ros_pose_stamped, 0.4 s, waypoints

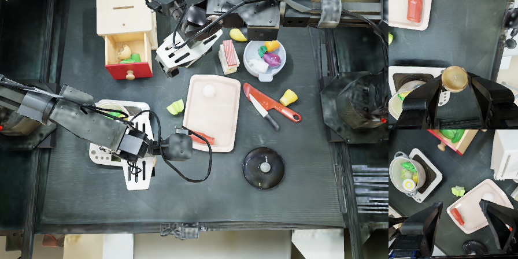R 61 19 196, 3 36 -93, 63 -73 -26, 61. L -148 95 138, -7 -10 -99, -100 -4 7, 38. Camera -230 -19 806, 22 1 -97, -2 -100 -1
right_pose: {position: {x: 0.0610, y: 0.0190, z: 0.1960}, orientation: {x: -0.928, y: -0.324, z: -0.073, w: 0.168}}
right_gripper: {position: 0.0613}
left_pose: {position: {x: -0.1481, y: 0.0954, z: 0.1379}, orientation: {x: 0.720, y: -0.692, z: 0.012, w: 0.061}}
left_gripper: {position: 0.0378}

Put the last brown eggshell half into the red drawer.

right_pose: {position: {x: 0.0306, y: -0.1011, z: 0.1996}, orientation: {x: -0.861, y: -0.488, z: -0.090, w: 0.108}}
right_gripper: {position: 0.0624}
left_pose: {position: {x: -0.0696, y: 0.1733, z: 0.1567}, orientation: {x: 0.889, y: -0.450, z: 0.024, w: 0.082}}
left_gripper: {position: 0.0338}
